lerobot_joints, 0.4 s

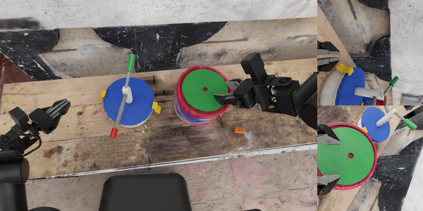R joints 78 -97 -103 -121 -99 70 9, 417 -265 255, 41 46 -79, 70 -71 -4, 64. L joints 23 27 30 -131 26 35 -47, 410 308 137, 76 -60 -26, -62 -79 -1, 7. Camera 151 -4 865, 33 -6 -94, -2 -100 5
{"right_j1.pos": 78.3, "right_j2.pos": -97.2, "right_j3.pos": -102.6, "right_j4.pos": -121.1, "right_j5.pos": -98.8, "right_j6.pos": 70.3, "right_j7.pos": 9.2, "right_grip.pos": 60, "left_j1.pos": 23.3, "left_j2.pos": 27.1, "left_j3.pos": 30.5, "left_j4.pos": -131.3, "left_j5.pos": 26.1, "left_j6.pos": 34.7, "left_j7.pos": -46.6, "left_grip.pos": 7}

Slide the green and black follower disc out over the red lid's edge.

{"right_j1.pos": 67.3, "right_j2.pos": -135.3, "right_j3.pos": -92.9, "right_j4.pos": -91.3, "right_j5.pos": -103.9, "right_j6.pos": 89.9, "right_j7.pos": 2.8, "right_grip.pos": 57, "left_j1.pos": 21.7, "left_j2.pos": 24.9, "left_j3.pos": 14.9, "left_j4.pos": -120.1, "left_j5.pos": 17.2, "left_j6.pos": 20.7, "left_j7.pos": -45.8, "left_grip.pos": 0}
